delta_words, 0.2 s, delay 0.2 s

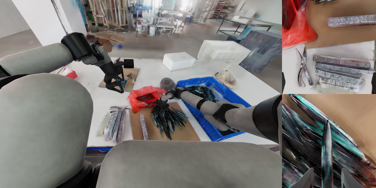R 160 630 403, -18 95 -27, -84 0 55, 28. L -85 319 365, 42 91 4, 9 0 -100, 89. Base. Camera 676, 3 72 69, 100 -4 0

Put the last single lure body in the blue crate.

R left 2 down 1 away 1 tipaway 0 open 1 L right 0 tipaway 0 open 1 B500500500
